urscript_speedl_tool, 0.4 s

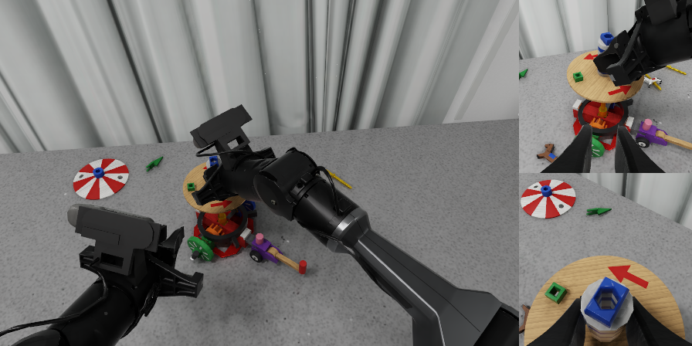R -72 471 413, -50 66 56, 75 0 66, 26. L -119 420 259, 23 43 87, 97 0 -26, 14. Camera 654, 0 75 66, 100 0 0

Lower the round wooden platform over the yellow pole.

speedl(in_tool([-0.018, -0.001, 0.015, 0.00, 0.00, 0.00]), a=5) # right
rq_move(255) # right
speedl(in_tool([0.000, 0.000, 0.000, 0.00, 0.00, 0.00]), a=5) # left
rq_move(221) # left
